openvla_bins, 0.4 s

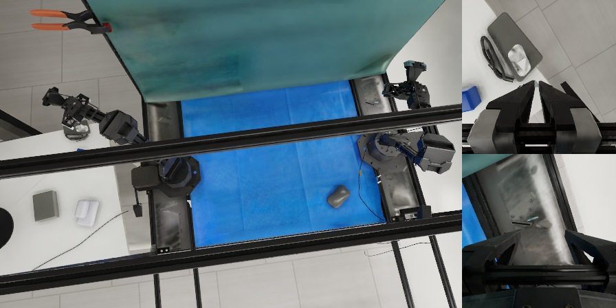R 730 -272 1381, 8 -14 99, 98 18 -5, 55. L -681 -172 1392, -30 11 95, 41 -88 23, 4. Camera 1396, 0 -27 -96

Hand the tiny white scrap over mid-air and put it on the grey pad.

128 128 128 128 128 128 254 81 159 163 128 129 125 0
